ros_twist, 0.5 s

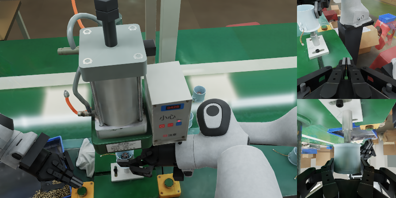R 244 2 179, 25 92 -29, -97 26 0, 49. L 200 148 121, -36 -77 -53, -91 42 0, 1. Camera -147 -20 844, 66 -8 -75, -12 -99 0

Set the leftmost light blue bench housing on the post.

right_twist: {linear: {x: -0.002, y: -0.001, z: -0.003}, angular: {x: 0.00, y: 0.00, z: 0.00}}
right_gripper: {position: 0.009}
left_twist: {linear: {x: 0.000, y: 0.000, z: 0.000}, angular: {x: 0.00, y: 0.00, z: 0.00}}
left_gripper: {position: 0.000}
